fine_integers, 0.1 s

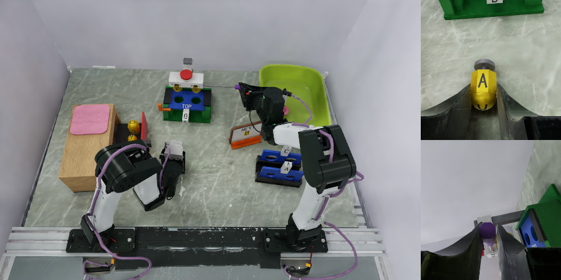R 500 -149 180, 96 20 -21, -22 1 -98, 16. L 314 88 18, 97 -11 -21, -11 -99 -3, 30. Camera -178 0 946, 51 -3 -86, -1 -100 4
50049,-14884,17961,-14280,12320,-9255,1588,31385,8794,1825,23968,-1655,19452,3003

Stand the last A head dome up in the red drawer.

50046,-14864,17950,-14298,12321,-9266,912,31421,8702,4761,24180,-1489,19043,0
